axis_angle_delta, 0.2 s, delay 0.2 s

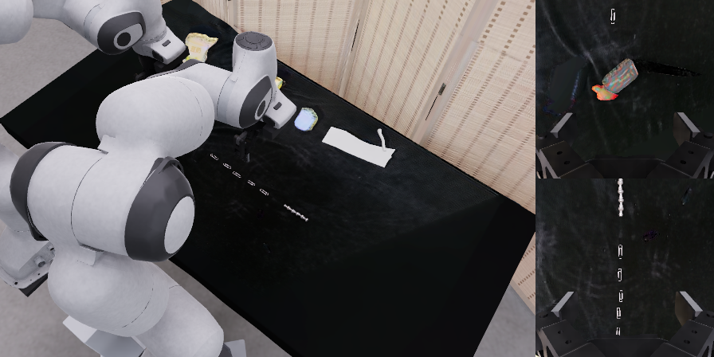R 447 -114 226, -1 0 -100, -100 0 1, 85. L 440 194 236, 0 0 -100, -100 0 0, 85. Camera -70 -540 1130, 43 33 -84, 60 -80 0

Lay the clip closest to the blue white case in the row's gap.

done
